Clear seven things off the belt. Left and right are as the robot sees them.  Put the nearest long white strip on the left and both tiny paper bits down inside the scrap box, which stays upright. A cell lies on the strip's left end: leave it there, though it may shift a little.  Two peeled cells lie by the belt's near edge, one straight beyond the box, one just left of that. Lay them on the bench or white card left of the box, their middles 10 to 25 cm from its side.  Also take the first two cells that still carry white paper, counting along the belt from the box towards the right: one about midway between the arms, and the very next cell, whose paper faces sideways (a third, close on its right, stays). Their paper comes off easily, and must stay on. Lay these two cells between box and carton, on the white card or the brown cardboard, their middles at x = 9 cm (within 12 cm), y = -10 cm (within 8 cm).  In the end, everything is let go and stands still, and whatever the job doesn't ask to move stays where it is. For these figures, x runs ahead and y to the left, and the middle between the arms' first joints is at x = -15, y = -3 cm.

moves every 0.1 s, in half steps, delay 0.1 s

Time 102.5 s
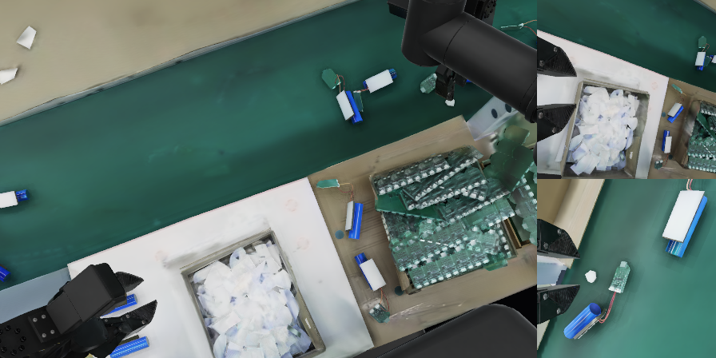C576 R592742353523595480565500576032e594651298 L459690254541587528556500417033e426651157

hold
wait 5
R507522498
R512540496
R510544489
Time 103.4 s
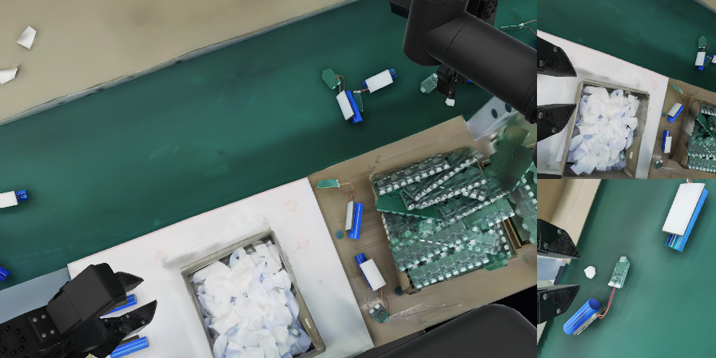C576 R593744353524595481565499576032e594652298 L459690254541587528556500417033e426651157

R504538489
R501532490
R502528488
R501520490
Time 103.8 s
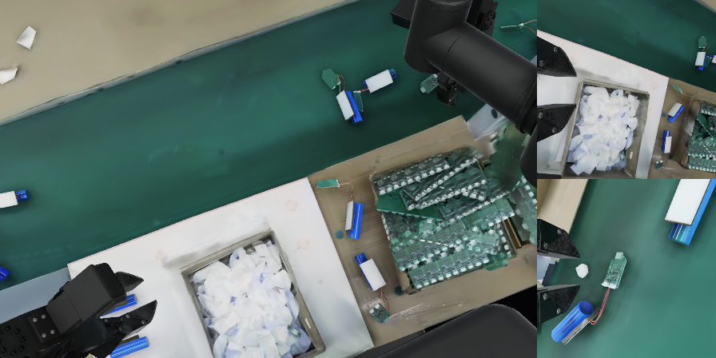C576 R595751352524595481565499576032e591655296 L459690254541587528556500417033e426651157

R501518492
R498516493
R498516493
R498516493
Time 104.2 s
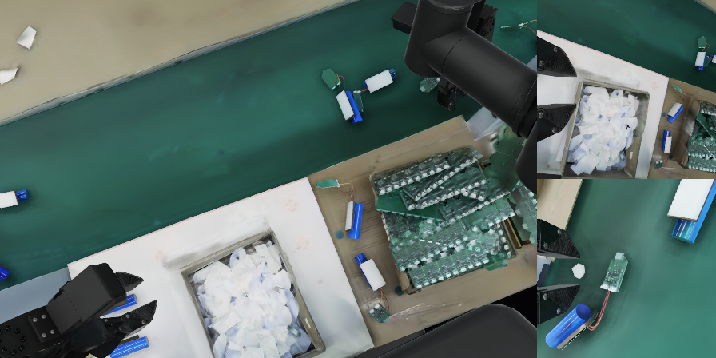C576 R596753352524595481565499576032e591656295 L459690254541587528556500417033e426651157

R498514493
R498512493
R497510495
R496508494
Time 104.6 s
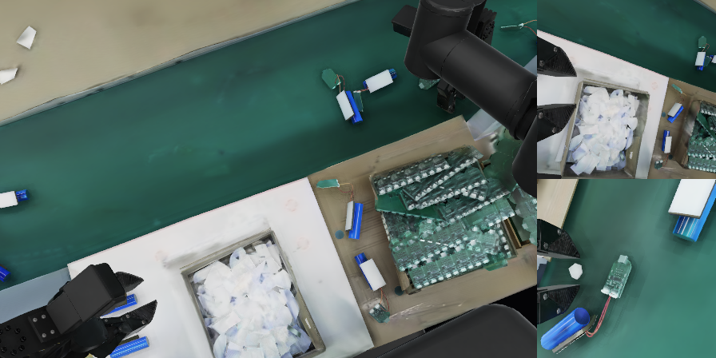C576 R596755351524595481565499576032e590657295 L459690254541587528556500417033e426651157

R495506496
R496506494
R495504496
R496506494
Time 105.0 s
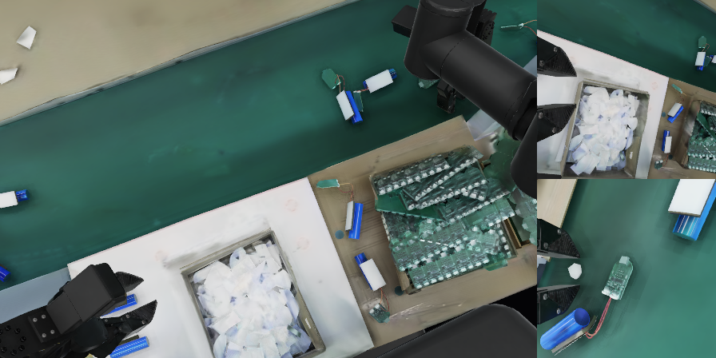C576 R596755351524595481565499576032e589657295 L459690254541587528556500417033e426651157

R497506495
R497504495
R497504495
R497504495
R497504495
